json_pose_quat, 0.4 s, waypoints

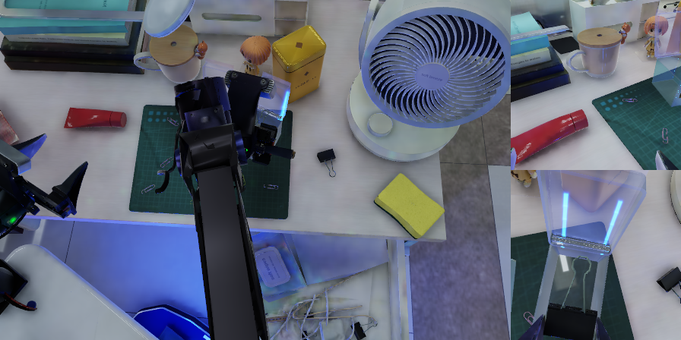R 442 78 101, 57 7 -82, 25 -96 9, 30. L 233 312 115, 97 6 -24, 5 -100 -2, 88. Camera 219 -117 735, 26 23 -94, 57 -82 -5
{"right": {"position": [0.442, 0.078, 0.101], "rotation": [0.006, 0.944, 0.135, 0.300], "gripper": 0.030}, "left": {"position": [0.233, 0.312, 0.115], "rotation": [0.025, -0.787, -0.014, -0.617], "gripper": 0.088}}

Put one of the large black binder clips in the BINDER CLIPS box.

{"right": {"position": [0.445, 0.079, 0.080], "rotation": [0.005, 0.944, 0.135, 0.300], "gripper": 0.000}}
